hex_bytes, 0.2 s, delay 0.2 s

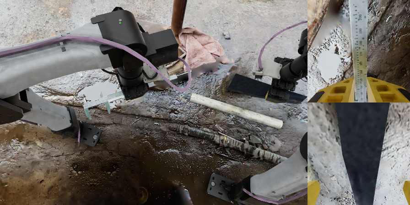R 420 613 248, 2 100 4, 31 -4 95, 94. L -62 504 188, -5 100 -1, 36 1 -93, 13. Camera 708, 0 96 28, 100 1 0

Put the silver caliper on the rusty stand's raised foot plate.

8008008008008008000058567297DE7C5806618FFF
